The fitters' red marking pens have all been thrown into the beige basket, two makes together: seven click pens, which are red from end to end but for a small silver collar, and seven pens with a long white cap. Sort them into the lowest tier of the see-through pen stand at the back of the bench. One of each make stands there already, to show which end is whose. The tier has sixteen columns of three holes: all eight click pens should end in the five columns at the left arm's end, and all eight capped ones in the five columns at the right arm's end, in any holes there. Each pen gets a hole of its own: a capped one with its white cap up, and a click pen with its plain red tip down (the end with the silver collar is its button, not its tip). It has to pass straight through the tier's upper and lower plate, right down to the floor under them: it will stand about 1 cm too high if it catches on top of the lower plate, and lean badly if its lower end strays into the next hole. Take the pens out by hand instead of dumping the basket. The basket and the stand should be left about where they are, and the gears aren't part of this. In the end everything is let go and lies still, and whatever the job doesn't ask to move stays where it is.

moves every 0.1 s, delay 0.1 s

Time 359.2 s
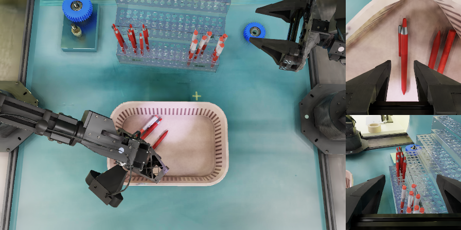C577 R546631331404512527527500596063 L487689267506600501424504564026

L500530507
L499523506
L498517505
L499509504500500501500
L500504502500500500500
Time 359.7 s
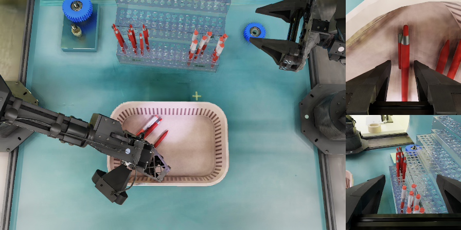C577 R546631331404512527527500596063 L488697267506600501424504564026

L499505502
L499504502
L499504502
L499504502
L499504502
L499504503
L499504502
L499504503
L499504502
L498504502
L498504502
L498504502500500501474
L498504502500500501474
L498504502500500501486
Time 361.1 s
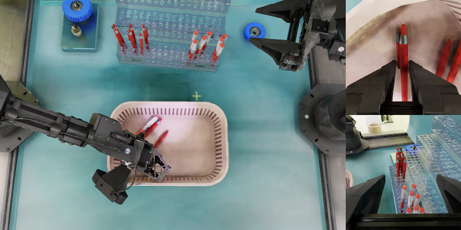C577 R546631331404512527527500596063 L489697267507600501424505565013

L499504502500500501489
L498504501500500501489
L499504502500500501489
L498500502
L498496502
L498480502
L498463501
